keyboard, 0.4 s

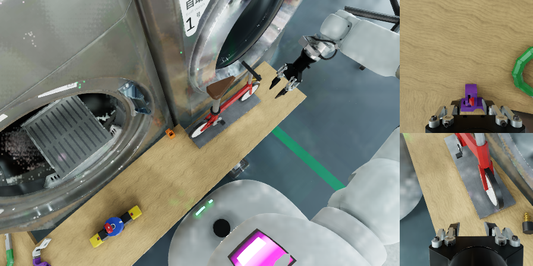R 302 852 453, -43 85 -31, -31 18 93, 49. L -578 877 -233, 24 89 39, -85 0 52, 40. Camera 1180, 0 95 31, 100 0 0

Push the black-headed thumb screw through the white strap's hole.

R> a11 f3 w56 i11 e4 l4 x11 L> a1 x1
